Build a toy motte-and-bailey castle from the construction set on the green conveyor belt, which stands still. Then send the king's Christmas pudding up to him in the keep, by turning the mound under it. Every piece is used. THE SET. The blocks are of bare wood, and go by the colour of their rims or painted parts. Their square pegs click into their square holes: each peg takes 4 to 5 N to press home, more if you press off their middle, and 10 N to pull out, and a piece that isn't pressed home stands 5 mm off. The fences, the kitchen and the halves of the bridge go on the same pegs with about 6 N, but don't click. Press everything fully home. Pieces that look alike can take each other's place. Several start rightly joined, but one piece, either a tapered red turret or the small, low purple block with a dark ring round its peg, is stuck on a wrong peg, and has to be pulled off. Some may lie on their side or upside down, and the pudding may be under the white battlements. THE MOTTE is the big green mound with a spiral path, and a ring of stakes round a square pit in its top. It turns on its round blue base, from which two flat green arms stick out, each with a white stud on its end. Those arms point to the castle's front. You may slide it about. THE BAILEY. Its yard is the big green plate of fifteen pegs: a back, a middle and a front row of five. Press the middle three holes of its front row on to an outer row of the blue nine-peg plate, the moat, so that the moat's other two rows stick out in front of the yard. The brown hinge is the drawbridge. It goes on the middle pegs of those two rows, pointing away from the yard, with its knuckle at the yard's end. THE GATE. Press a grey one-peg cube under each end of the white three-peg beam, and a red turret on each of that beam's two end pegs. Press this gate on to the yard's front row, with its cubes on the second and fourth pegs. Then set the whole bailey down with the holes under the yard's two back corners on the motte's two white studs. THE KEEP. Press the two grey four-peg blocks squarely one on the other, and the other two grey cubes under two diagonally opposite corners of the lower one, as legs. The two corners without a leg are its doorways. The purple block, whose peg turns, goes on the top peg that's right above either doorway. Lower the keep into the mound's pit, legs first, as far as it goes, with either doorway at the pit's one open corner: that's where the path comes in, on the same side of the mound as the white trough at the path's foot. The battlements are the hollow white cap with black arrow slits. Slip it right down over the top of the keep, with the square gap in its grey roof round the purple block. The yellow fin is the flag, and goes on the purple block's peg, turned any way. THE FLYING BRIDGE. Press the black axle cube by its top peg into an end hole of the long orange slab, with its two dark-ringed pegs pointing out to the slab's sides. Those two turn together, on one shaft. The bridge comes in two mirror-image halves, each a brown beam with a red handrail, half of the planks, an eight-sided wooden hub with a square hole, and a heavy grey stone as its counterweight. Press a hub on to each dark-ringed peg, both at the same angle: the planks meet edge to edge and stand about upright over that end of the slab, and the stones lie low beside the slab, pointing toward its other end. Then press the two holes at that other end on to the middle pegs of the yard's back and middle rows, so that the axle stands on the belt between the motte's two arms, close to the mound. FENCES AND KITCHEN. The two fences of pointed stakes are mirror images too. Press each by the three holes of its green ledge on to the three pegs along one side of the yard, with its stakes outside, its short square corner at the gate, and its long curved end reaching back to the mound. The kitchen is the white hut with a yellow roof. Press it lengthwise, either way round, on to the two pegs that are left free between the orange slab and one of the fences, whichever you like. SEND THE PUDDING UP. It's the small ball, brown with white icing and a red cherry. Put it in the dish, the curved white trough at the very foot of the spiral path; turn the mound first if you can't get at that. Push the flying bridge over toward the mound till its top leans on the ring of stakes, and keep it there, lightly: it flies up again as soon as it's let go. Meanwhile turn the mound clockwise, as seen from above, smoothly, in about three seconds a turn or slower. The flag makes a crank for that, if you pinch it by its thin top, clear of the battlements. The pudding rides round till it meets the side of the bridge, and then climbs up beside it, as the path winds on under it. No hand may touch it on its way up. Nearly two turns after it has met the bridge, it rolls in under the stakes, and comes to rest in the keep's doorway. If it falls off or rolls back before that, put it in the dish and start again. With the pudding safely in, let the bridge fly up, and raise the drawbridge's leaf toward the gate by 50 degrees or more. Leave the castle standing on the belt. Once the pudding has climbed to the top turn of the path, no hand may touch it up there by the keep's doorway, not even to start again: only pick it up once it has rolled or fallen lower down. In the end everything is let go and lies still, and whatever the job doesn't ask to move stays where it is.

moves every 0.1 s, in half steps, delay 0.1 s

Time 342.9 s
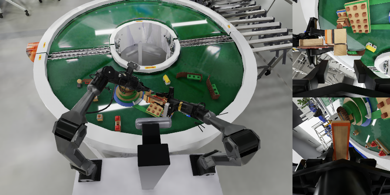C555 R511677376417524550492584447031 L496664380572566521443538573051

R498490500 L497506490496502504500
R498490498 L497506490496502504500
R498492500 L498504492
R498494500 L500504494
R498492500
R498494500
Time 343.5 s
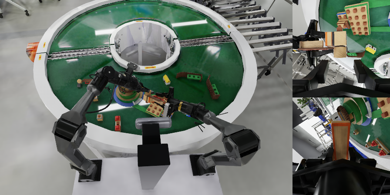C555 R510677375417524550492584447031 L495665379571567520443538573051

R498494500
R498494500
R500494500
R498494500
R498494500
R500494502
R500494502
R500494502
R497482520496510508490 L475490515500494500500
R496468540491520514490 L450478529498486500500
R497466546489524513490 L444476533500484500500
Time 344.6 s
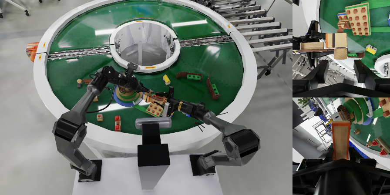C555 R510675376417522551489584446031 L494664379571568520443539573051

R499472546485526513490 L437488544496478502500
R499480544483526513490 L437504554494474504500
R497480544481526515490 L436514562492472504500
R498480540481524515490 L434526568490470505500
R498480536479524515490 L432534568488470505500
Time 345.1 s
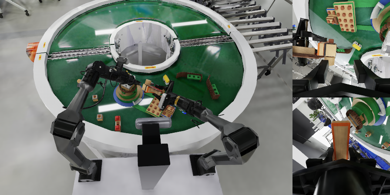C555 R509670385424520562472576441031 L482662388566569529432539562051

R496480532481522515490 L432534566490470505500
R494480528479520517490 L428532566490470503500
R493480524479518517490 L428528564492468504500
R491482518481516515490 L430526562494470504500
R493484512487512509490 L449518547498478502500
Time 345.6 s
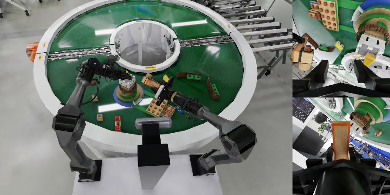C555 R508668391432523570454562436031 L468668398557574535420541544051

R494486508492510508490 L456516542500480502500
R494486506492506508490 L458512540500482502500
R492484504494504506490 L458512538500482502500
R492484502496504504490 L462510534500484502500
R492484500500502502490 L464508530502486502500
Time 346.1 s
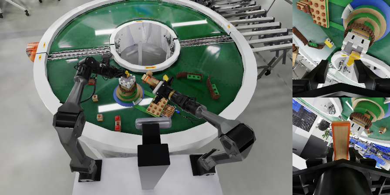C555 R507668393437526573445551434031 L460671404552576539415542532051

R494484500500502502490 L470506526502488502500
R494484502 L473506524502488502500
R494482502502500500490 L473506524502490502500
R492482500502500502490 L473504524504490502500
R494482500 L473504522504490502500
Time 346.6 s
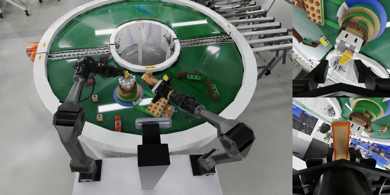C555 R507668393438528574442547434031 L457672407550576541413541528051

R494482500 L479502519504492502500
R496482498506498498490 L483502517504494502500
R496480498506498498490 L485502515504494502500
R496480498508496498490 L487500513504494502500
R496480498508496498490 L487500513504494502500
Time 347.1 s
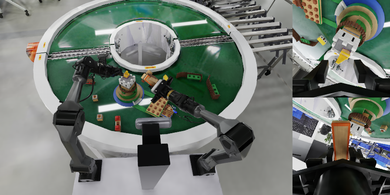C555 R507669393439529574440545433031 L456673407549576542413541527051

R496480498508496498490 L487500513
R496480498510496497490 L485500513
R496480498510496497490 L487498513
R496480498510496497490 L487500511
R496480498508496496490 L487500511
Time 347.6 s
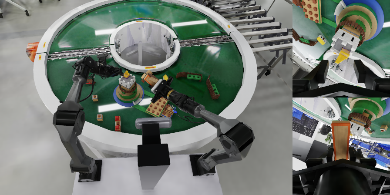C555 R507669394439528574440544433031 L455673408549577542413541526051

R494480498508496496490 L485500513
R494480498510496497490 L485500511
R494480498510496497490 L487500511
R496480498510494497490 L487500511
R496480496508494496490 L487500511
